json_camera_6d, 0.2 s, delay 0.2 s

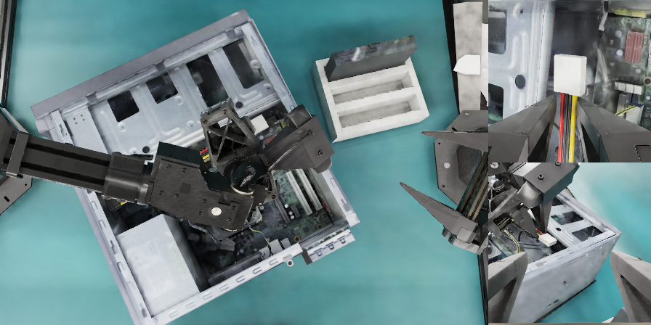R 221 1 528, -92 -37 12, 35 -92 -17, 63. L -1 -45 663, 5 -44 89, 47 80 37, 10. Camera 795, 1 -18 -98
{"right": {"position": [0.221, 0.001, 0.528], "rotation": [-0.172, 0.118, -0.978, 0.349, -0.921, -0.172], "gripper": 0.063}, "left": {"position": [-0.001, -0.045, 0.663], "rotation": [0.882, -0.401, -0.247, 0.468, 0.801, 0.372], "gripper": 0.010}}

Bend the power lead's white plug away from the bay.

{"right": {"position": [0.221, 0.001, 0.528], "rotation": [-0.173, 0.120, -0.978, 0.350, -0.920, -0.175], "gripper": 0.063}, "left": {"position": [-0.027, -0.047, 0.576], "rotation": [0.743, -0.388, -0.545, 0.618, 0.710, 0.337], "gripper": 0.005}}
